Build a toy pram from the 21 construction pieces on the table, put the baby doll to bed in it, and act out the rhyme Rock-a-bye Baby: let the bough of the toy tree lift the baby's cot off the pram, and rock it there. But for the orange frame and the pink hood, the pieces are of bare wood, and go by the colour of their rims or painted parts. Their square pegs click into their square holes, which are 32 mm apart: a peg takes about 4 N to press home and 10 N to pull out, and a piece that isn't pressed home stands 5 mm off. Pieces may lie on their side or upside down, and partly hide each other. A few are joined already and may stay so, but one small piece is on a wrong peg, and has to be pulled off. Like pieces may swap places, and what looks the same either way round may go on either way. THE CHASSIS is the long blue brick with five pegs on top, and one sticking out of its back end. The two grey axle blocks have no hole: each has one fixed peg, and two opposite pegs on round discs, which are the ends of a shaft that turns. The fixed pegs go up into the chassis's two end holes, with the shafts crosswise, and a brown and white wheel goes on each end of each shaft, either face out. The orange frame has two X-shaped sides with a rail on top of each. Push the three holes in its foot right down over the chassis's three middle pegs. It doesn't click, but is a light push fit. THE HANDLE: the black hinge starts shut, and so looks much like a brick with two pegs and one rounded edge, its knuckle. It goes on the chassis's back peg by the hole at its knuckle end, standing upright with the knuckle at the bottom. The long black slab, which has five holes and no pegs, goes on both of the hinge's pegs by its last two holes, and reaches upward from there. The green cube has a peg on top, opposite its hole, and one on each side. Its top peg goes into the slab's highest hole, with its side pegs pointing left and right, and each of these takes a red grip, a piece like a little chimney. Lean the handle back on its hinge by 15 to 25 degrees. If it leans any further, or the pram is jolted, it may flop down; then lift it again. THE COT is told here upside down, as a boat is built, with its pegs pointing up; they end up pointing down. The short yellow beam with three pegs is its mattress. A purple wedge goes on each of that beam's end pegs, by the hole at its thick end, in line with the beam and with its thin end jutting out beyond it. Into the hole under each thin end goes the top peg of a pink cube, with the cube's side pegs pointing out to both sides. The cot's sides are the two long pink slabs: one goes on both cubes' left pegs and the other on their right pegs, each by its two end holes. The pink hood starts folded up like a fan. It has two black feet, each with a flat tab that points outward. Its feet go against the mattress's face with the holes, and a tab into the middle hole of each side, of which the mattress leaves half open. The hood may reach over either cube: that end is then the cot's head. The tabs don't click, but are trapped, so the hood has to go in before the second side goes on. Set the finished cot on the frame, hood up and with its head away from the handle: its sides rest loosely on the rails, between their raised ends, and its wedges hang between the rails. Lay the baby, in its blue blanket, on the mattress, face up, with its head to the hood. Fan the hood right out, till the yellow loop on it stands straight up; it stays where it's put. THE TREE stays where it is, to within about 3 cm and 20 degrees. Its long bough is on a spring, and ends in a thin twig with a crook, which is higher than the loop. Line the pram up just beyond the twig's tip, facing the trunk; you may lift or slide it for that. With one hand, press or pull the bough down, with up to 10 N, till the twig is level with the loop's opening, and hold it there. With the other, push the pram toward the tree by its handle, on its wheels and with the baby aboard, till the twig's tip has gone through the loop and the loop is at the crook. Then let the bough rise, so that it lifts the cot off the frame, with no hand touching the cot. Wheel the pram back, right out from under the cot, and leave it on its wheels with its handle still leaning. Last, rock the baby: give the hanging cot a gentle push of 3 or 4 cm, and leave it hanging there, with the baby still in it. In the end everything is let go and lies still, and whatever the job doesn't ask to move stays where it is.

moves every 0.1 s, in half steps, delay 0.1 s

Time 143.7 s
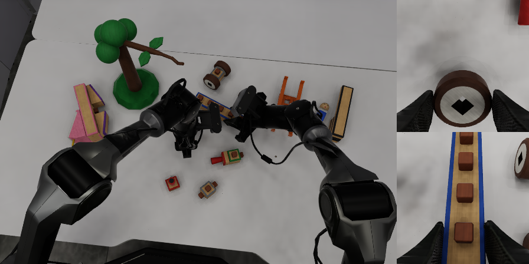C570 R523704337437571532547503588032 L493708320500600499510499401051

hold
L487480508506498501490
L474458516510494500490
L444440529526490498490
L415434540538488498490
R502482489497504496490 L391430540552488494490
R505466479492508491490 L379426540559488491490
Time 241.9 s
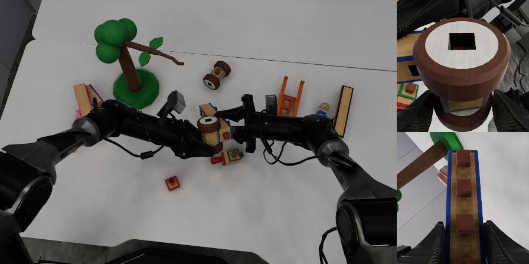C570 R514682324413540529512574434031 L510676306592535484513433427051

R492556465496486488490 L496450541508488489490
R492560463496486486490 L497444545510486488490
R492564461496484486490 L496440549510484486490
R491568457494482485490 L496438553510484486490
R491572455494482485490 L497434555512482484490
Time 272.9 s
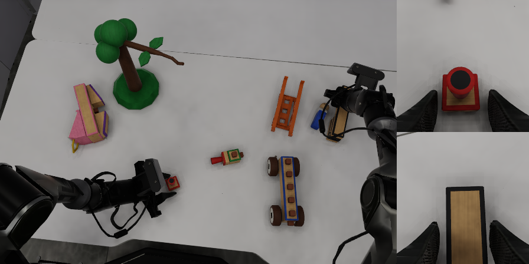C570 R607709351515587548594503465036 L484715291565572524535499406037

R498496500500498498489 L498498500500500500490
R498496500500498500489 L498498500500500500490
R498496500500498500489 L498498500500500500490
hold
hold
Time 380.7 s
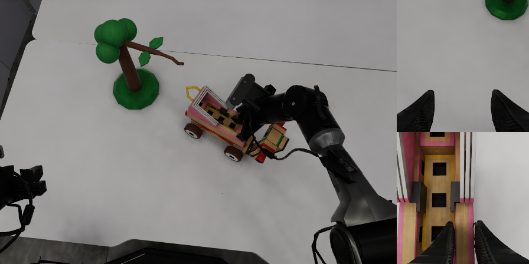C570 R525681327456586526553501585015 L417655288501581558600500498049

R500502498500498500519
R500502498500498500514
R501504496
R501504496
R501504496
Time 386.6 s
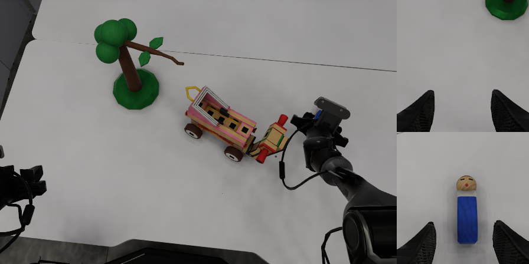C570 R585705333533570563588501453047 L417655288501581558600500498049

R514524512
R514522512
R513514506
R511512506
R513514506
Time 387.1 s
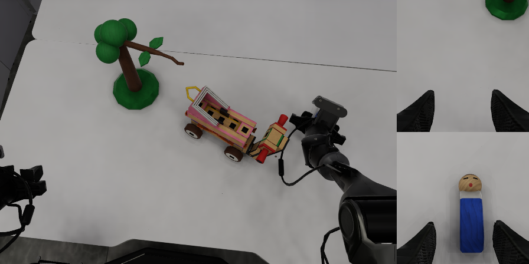C570 R586709336532571563588501453047 L417655288501581558600500498049

R513516508
R513512504
R511510504
R511510504
R511508504
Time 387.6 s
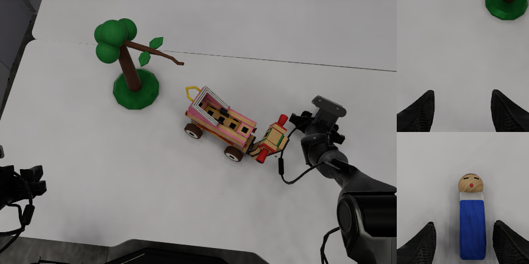C570 R586711337532571563588501453047 L417655288501581558600500498049

R510504500
R510502498
R510500498
R510500498
R510500498
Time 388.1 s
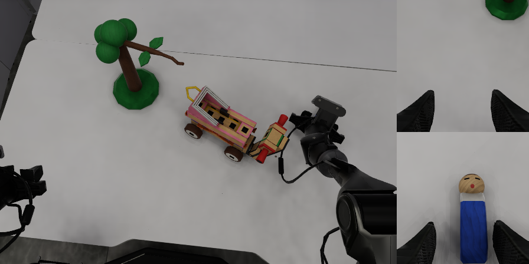C570 R587712337532571563588501453047 L417655288501581558600500498049

R508500499
R504500499
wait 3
R504502499
R508504499
R506504499
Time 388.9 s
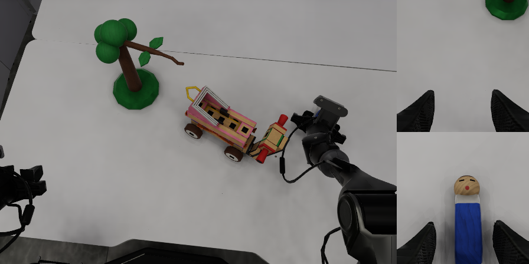C570 R588712337533571562588501452047 L417655288501581558600500498049

R502504500
R500502500500498498464
R498502500500498498464
R498500500500498498477
R498500498500500498491
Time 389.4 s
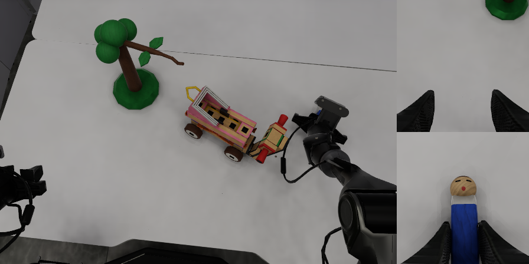C570 R589713337533571562588501452021 L417655288501581558600500498049

R500500498500500500491
R500500498500500500491
R500500498
R500502498
R500494498
R500488498
R500474498
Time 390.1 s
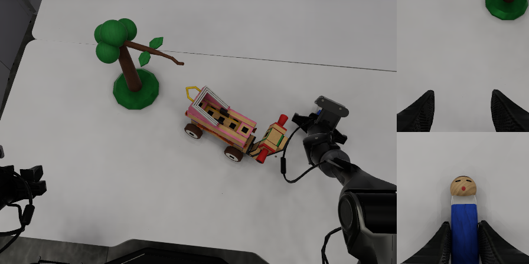C570 R589713337533571562588501452022 L417655288501581558600500498049

R500460498
R496450501
R492450501
R490464504
R493476505
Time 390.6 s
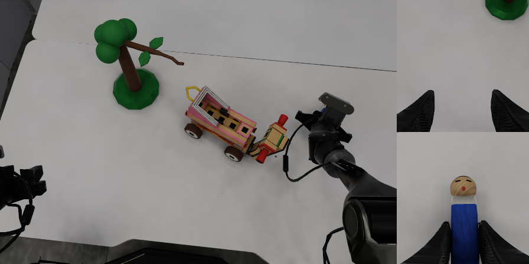C570 R590707336535571561587500451022 L417655288501581558600500498049

R491484508
R491484509
R491484509
R491484509
R493486507
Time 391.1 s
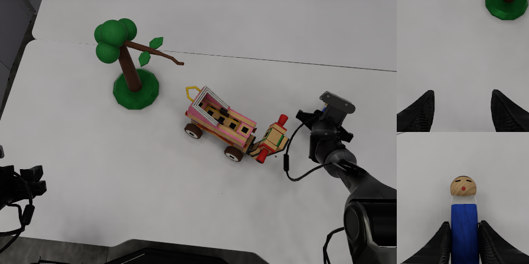C570 R589705336535571561587500451022 L417655288501581558600500498049

R495492505
R496498503
hold
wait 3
R504476501502498500490
R507452503504496501490
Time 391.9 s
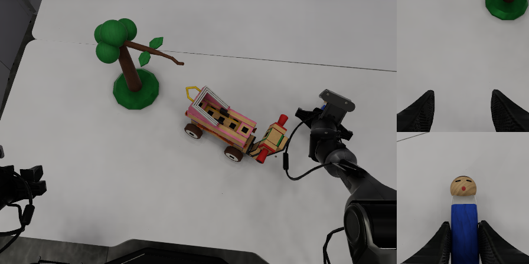C570 R588704337534571562588501452022 L417655288501581558600500498049

R509414505512486502490
R511390508519480503490
R516370499524472500490
R514364488524468498490
R509360468523464492490
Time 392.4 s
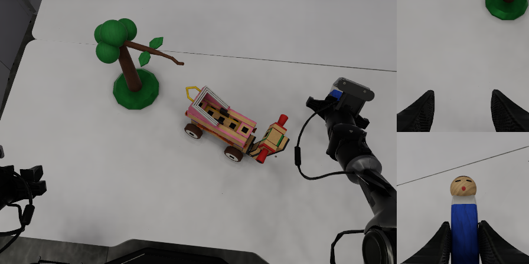C570 R589683339524562575592508463022 L417655288501581558600500498049

R505358457521462491490
R498364439520460487490
R492370426518460483490
R482382410513460480490
R476392399508458476490
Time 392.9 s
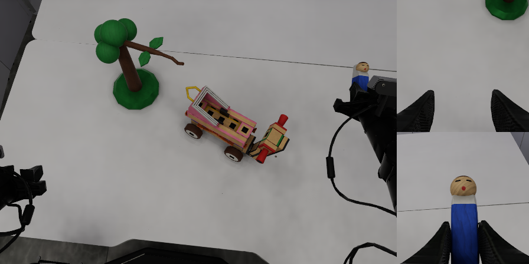C570 R589651330506546589599505491022 L417655288501581558600500498049

R461414385501456471490
R450432376497454468490
R426468392487446468490
R411498411480440467490
R397534464474438476490
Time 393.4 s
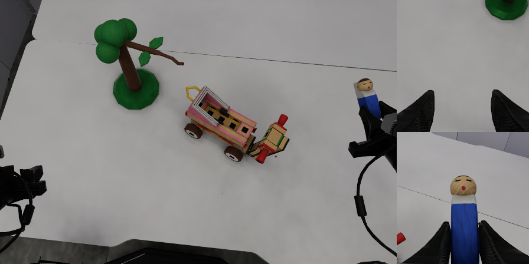C570 R577632308484545588596485525022 L417655288501581558600500498049

R392550507471438484490
R384566545470444493490
R383580563469450499490
R381588566472456500490
R381592564474460502490
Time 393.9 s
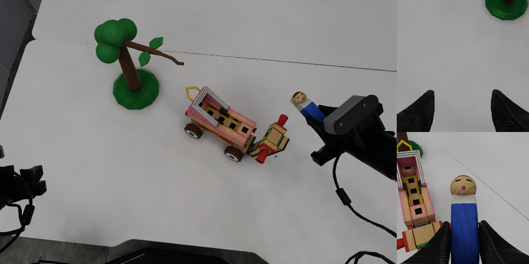C570 R554642312456561566575485564022 L417655288501581558600500498049

R381592552478466502490
R381592543478468502490
R391586530482472501490
R404580523484476501490
R431572511490484500490
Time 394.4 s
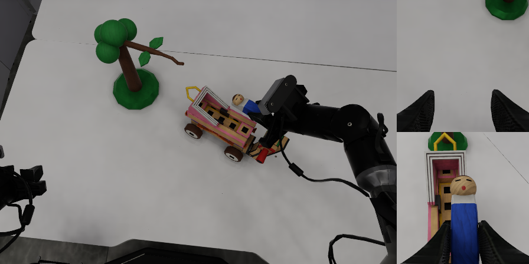C570 R530660321442569543557497582022 L417655288501581558600500498049

R450564506494492499490
R475540506
R491526506
R501516504
R503514504
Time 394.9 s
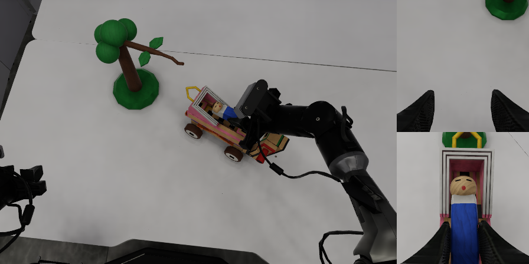C570 R522668321440571536551499586022 L417655288501581558600500498049

R503514504
R503514504
R502512502
R502508502
hold
hold
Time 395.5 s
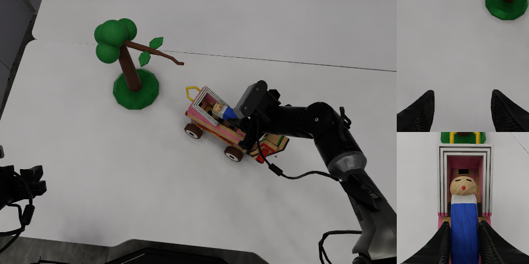C570 R522669322440571537552500585022 L417655288501581558600500498049

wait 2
R496504503
R495508505498502500490
R493512507
R493512507498504502490
R493508505
R494508503
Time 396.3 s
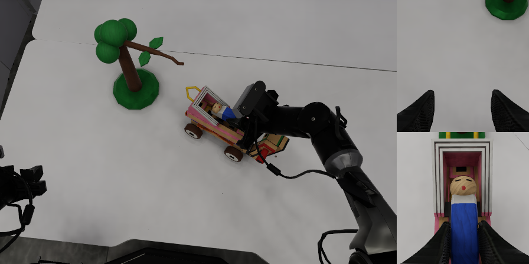C570 R521672323441572537554501584022 L417655288501581558600500498049

R496506501
R498504498
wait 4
R496502499
R494504501
R492504501
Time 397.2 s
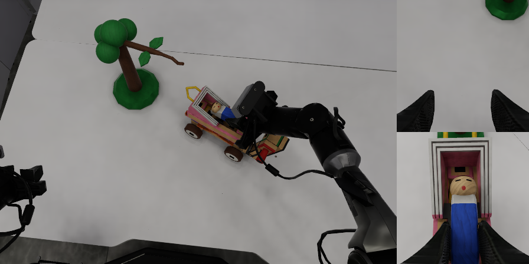C570 R521673323440571537554502584022 L417655288501581558600500498049

R492506503
R492506503
R495506505
R495504505
R495504505
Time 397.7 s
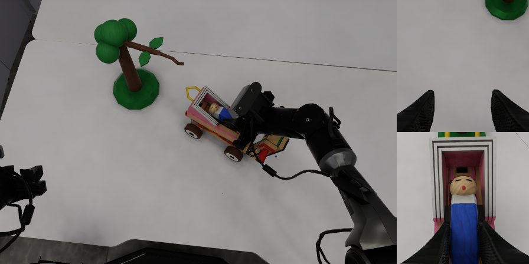C570 R520674323440571537554502584022 L417655288501581558600500498049

R495504505
R497506505
R498506502
R498508502
R498508500
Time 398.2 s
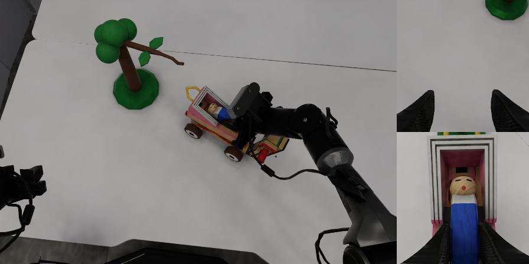C570 R519675324440571537554502584022 L417655288501581558600500498049

R500506500
hold
hold
hold
R500500500500500500521
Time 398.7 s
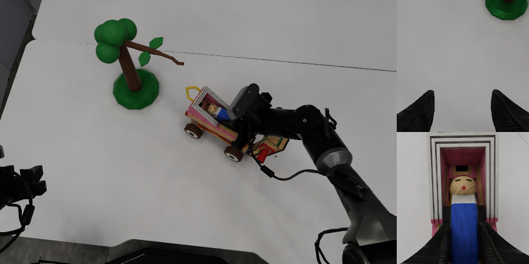C570 R519676324440571537554502584022 L417655288501581558600500498049

R500500500500500500521
R500500500500500500514
hold
hold
hold
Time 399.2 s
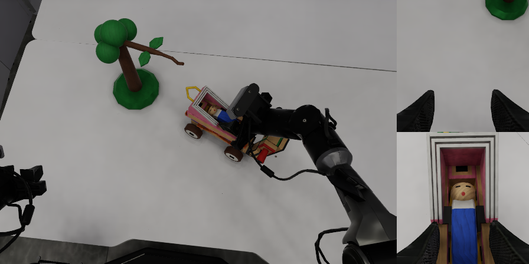C570 R519676324440571537554502584041 L417655288501581558600500498049

hold
R517484491 L503506520506512509460
R532466485 L504508540511524518460
R541444479 L509514559517534528465
R549432478504500499500 L511520569517542532484
R544402487514502500512 L520524576520548537500
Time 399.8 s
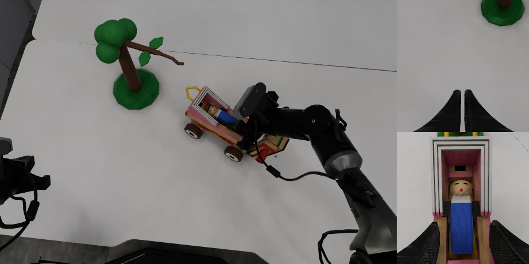C570 R523671322440571538554500584041 L418655294501578562599509487001

R540374498527506502512 L525526579523554543500
R540350500530514507507 L537528579527560544500
R544340497528520512500 L545528578528564548500
R549366488508534523500 L556528572530566548500
R553398479489546534500 L563528565532566548500
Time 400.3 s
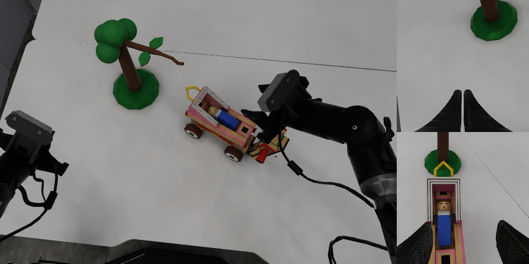C570 R530646322441561554561489579053 L425660310506568573581539456000

R551444476468552544500 L572528555534566545500
R549476476459552547500 L578528546535566543500
R545504475451552548500 L587528537537568541500
R540518473449550549500 L594526528539568538500
R536522474447550551500 L602524516541568538500
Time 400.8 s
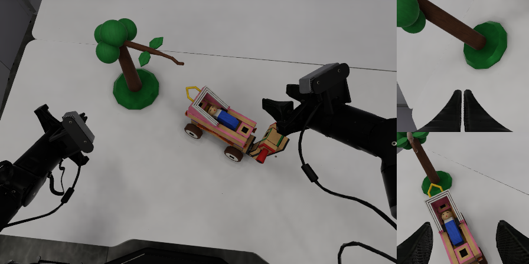C570 R539637318445557561582524551053 L439667322523556580539570440000

R534524472449550551500 L605524510542564536500
R532524473449550551500 L610520503543564530500
R530526473449550549500 L615520496545564527500
R528526473449550549500 L626516500546562521500
R528528473449552549500 L636512503548562519500
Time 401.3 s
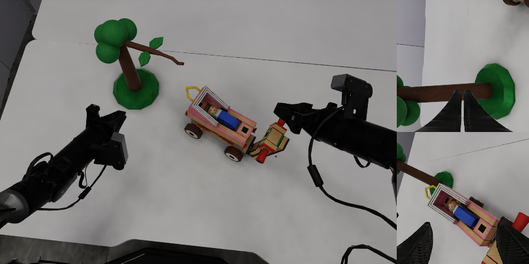C570 R546643313447560560578562506053 L461672325548542577496589455000

R526530472449552549500 L636506529542552509500
R526530470449552549500 L638498553539542502500
R524530470449552549500 L622496566528528498500
R522530470449552549500 L606498566519518495500
R520530471449552549500 L581498552510510496500
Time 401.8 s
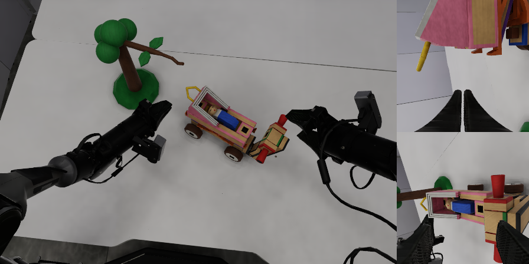C570 R551650309449564557548577457053 L487676334567528568480596480000

R519530469449552547500 L565496538506508497500
R517530469449554547500 L539496518
R515530469449554547500 L519498507
R515530469449554547500 L508498497
R513530470451554546500 L505498495
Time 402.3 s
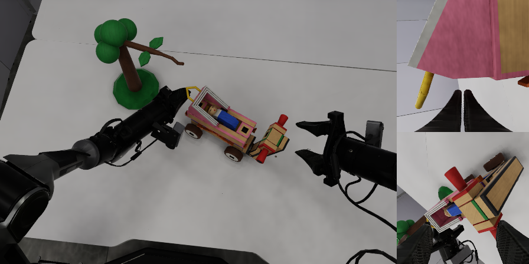C570 R555658304449567554502563422053 L496676341570524567481597485000

R512530472449552547500 L507498495
R508530472449552547500 L505498495
R503534479446550545500 L505498495
R499542484444548543500 L503498495
R486552502449532537500 L502498498
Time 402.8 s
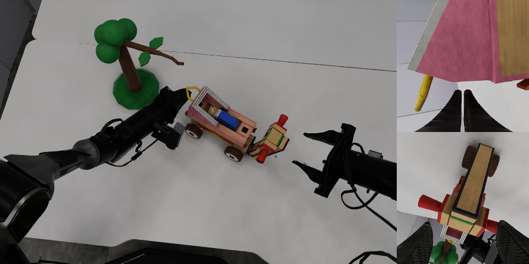C570 R557664299447569549457529414053 L496677341570525567481597484000

R473558519454520530500
R462556528469504519500
R457548533482496511500
R471528523491496506500
R486512514
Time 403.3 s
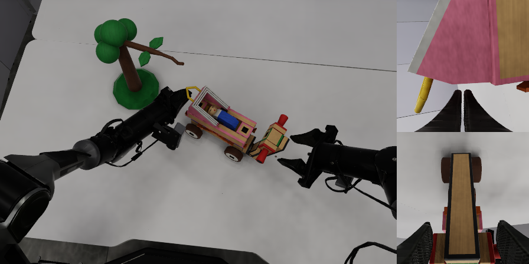C570 R551676303441572537447500416053 L497677341571525566481597484000

R497500509
R499496506
R499496504
R499496504
R500498502
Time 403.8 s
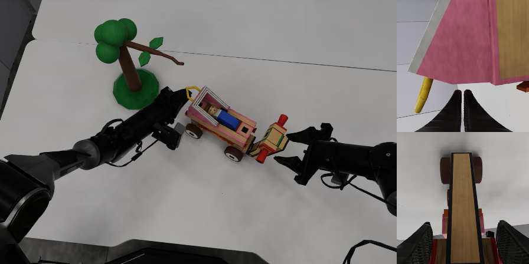C570 R551677304441572536447499415053 L497677341571525566481597484000

hold
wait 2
R496506501
R492510503
R490514504
R490516504
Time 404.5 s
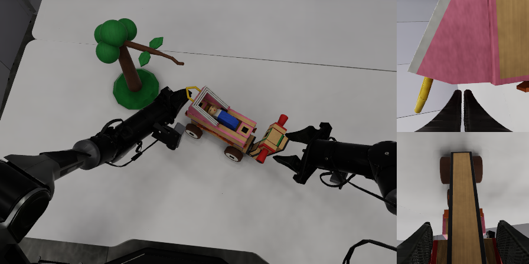C570 R550677305440572536447498415053 L497677341571525566481597484000

R489520506
R487522506
R486524504
R490518502
R492518501
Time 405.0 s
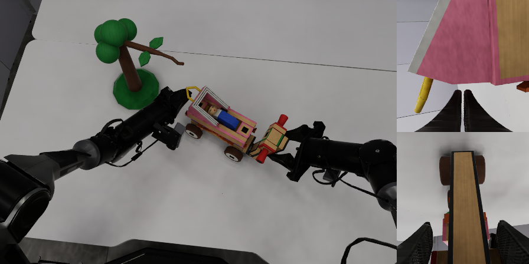C570 R548680307440571536446498416053 L497677341571525566481597484000

R490516502
R490520502
R492516499
R494514499
R494514499
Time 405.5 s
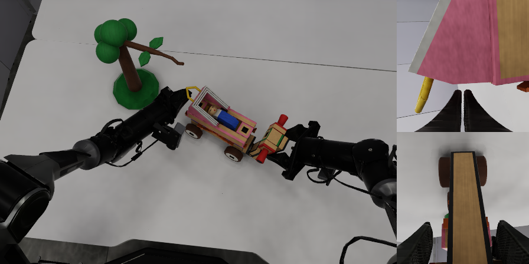C570 R546682308440571536446498416053 L497677341571525566481597484000

R496512499
R497510496
R499508496
R499506496
R499506494
R499506494
R501506496
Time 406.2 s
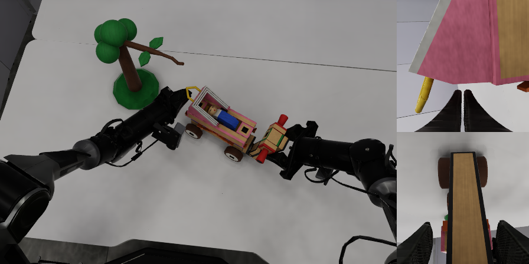C570 R545683308440572536446498416053 L497676341571525566481597484000

hold
hold
hold
R500500500502500498466
R500500500502500498466
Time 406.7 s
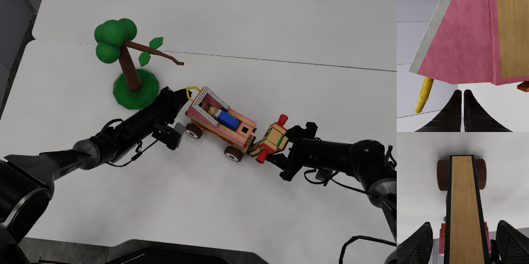C570 R545684308441572536447498415047 L497676341571525566481597484000

R500498500500500500479
R500498500500500500489
R500498500500500500489
R500498500500500500489
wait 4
R504500499503500504490
R510502496505502507490
R509504494508500511490
R509504494508500513490
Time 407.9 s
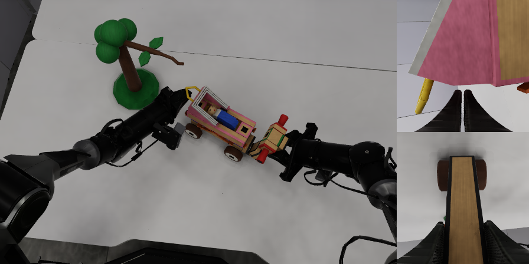C570 R545684307440571537447499415031 L497676341571525566481597484000

R508504497504500510490
R504502499501500506490
hold
hold
hold
hold
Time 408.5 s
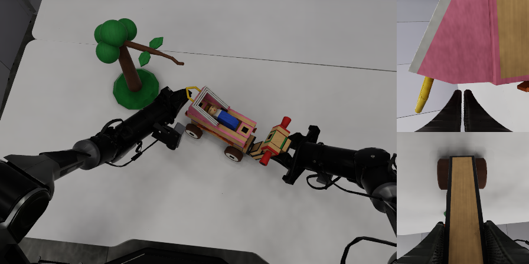C570 R546685307437567539447499415031 L497676341571525566481597484000

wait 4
L502500502
L503502504498500500500
L506492501
L508482501
L514466498
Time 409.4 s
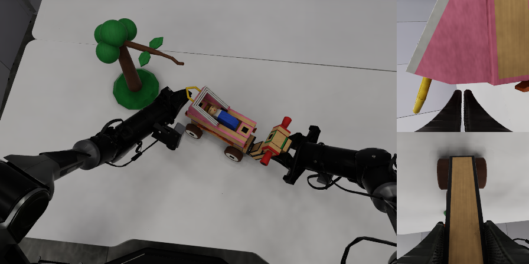C570 R546685307437567539447499415031 L497677340570526566480597483000

L517454495
L519450493
L519450493
L521452493
L523450492
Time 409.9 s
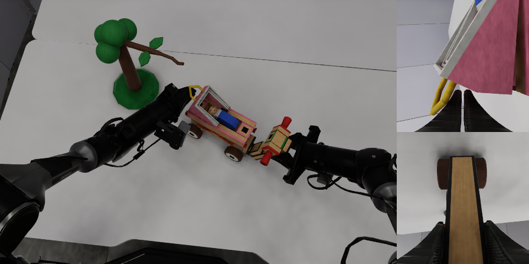C570 R546685307437567539447499415031 L500669338571527565479596484000

L529448489
L532446487
L538450484
L540452482
L542458481
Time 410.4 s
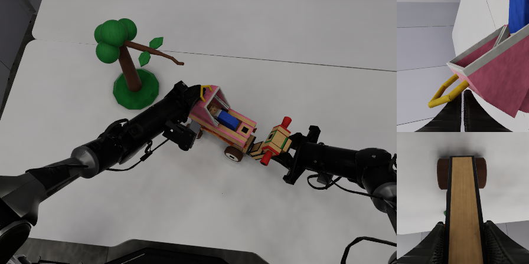C570 R546685307437567539447499415031 L506662335571527565479596483000

L540464482
L528472487
L527478490
L525482490
L527482490
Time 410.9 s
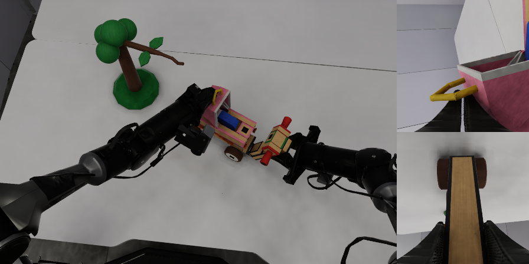C570 R546685307437567539447499415031 L512658331570527566479596483000

L523484490
L521486493
L519488493
L519490495
L517492495
